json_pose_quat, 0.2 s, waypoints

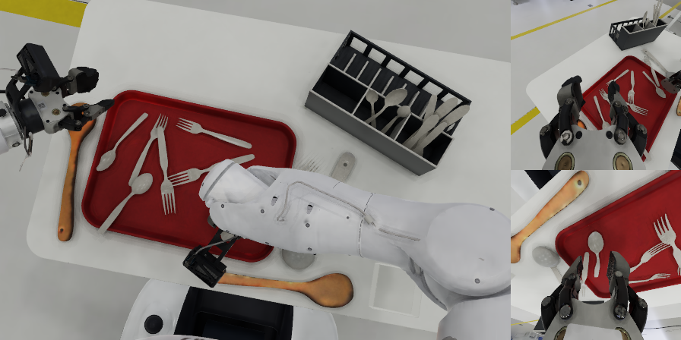R 267 43 66, -14 6 -99, 42 91 0, 46. L 439 313 193, 64 -67 -37, -70 -71 8, 44. Camera 227 -11 998, 16 4 -99, 22 -98 0
{"right": {"position": [0.267, 0.043, 0.066], "rotation": [0.075, -0.213, -0.974, -0.017], "gripper": 0.046}, "left": {"position": [0.439, 0.313, 0.193], "rotation": [0.244, 0.772, -0.294, 0.508], "gripper": 0.044}}

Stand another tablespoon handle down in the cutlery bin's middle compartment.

{"right": {"position": [0.265, 0.044, 0.052], "rotation": [0.031, -0.212, -0.977, -0.008], "gripper": 0.050}, "left": {"gripper": 0.045}}
